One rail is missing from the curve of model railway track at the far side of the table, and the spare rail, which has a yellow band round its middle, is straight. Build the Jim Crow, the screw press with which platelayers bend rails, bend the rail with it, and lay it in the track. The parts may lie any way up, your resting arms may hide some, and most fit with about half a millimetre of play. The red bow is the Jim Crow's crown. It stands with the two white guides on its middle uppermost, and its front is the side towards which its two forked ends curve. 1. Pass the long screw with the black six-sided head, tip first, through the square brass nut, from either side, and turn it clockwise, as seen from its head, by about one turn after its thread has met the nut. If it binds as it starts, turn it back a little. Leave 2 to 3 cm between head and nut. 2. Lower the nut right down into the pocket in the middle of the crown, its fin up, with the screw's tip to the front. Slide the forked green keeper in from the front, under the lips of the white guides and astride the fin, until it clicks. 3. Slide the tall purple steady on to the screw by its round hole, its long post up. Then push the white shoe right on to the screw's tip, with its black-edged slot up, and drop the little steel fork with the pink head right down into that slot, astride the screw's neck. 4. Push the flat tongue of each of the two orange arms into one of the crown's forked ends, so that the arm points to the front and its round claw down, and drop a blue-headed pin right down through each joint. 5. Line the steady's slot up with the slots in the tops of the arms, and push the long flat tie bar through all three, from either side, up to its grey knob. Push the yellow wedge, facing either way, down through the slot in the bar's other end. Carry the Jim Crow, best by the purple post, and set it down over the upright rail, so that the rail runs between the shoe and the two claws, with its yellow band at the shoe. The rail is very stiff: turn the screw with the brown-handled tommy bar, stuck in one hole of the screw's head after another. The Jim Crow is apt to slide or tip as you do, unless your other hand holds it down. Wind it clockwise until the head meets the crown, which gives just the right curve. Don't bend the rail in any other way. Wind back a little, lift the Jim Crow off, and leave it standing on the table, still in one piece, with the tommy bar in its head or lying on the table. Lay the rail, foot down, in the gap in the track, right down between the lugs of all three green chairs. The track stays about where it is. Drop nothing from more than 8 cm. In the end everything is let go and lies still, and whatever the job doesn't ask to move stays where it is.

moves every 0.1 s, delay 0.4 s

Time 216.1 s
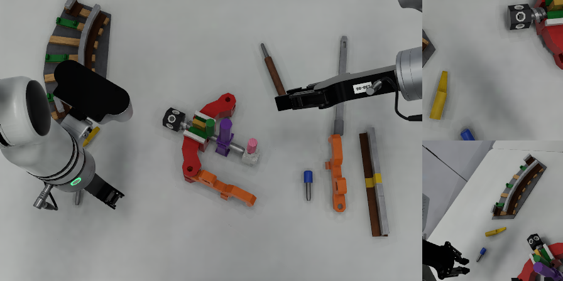C569 R523641318421561510555561557027e604560269 L460676297506600505585498447019e452540285

L487499498501488500500
L486498498501488500500
L492499499501493500500
L494499498501494500500
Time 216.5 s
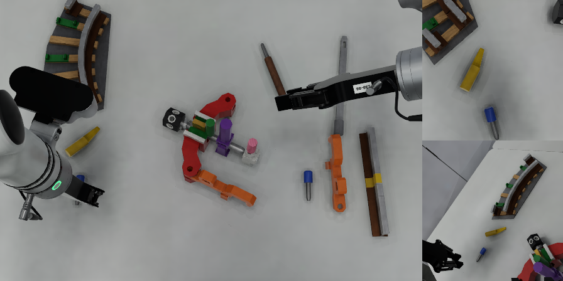C569 R523641318421561510555561557027e604560269 L453675296503600508594500465019e449539285

L493499498500493500500
L492499498500493500500
L492499499501494500500
L493500498501494500500
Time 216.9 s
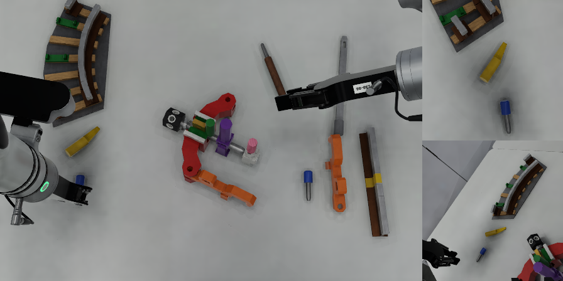C569 R523641318421561510555561557027e604560269 L448674295502599510598501479019e445538285

L493500498500494500500
L495499499500496500500
L498499499
L499500499
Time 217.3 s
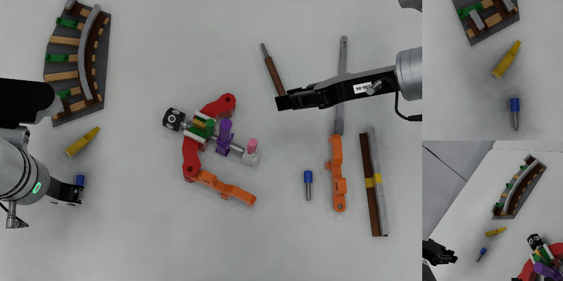C569 R523641318421561510555561557027e604560269 L445674295501599511599501488019e442538285

hold
hold
hold
L500514505
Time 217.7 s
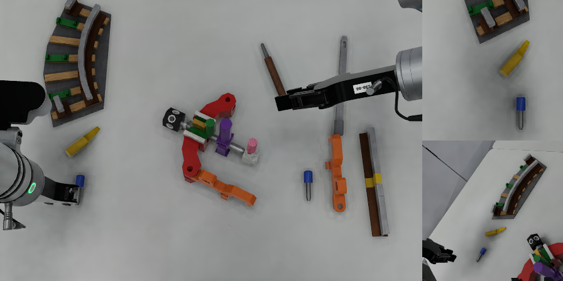C569 R523641318421561510555561557027e604560269 L444674295500599511600501492019e441539285

L501528512
L501524507
L502523502
L502524505498500500500
L501523504
L501519501
